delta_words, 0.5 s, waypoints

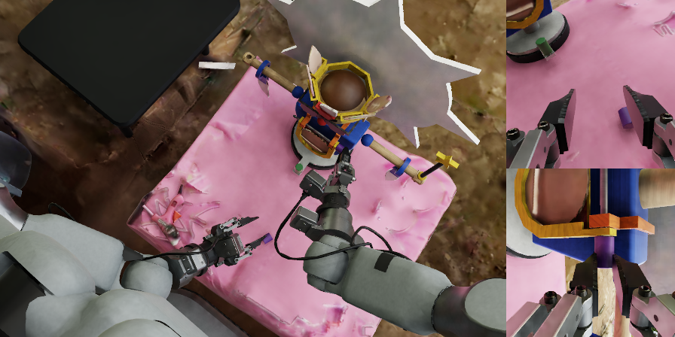R 198 1102 330, 24 47 85, 30 -87 40, 16. L 13 1186 178, 71 55 44, 40 19 -90, 40. Camera 1275, 0 97 26, 100 0 0

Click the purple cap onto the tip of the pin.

R right 0 tipaway 0 close 16 L left 13 down 52 near 35 tipnear 13 ccw 7 tipleft 1 close 1
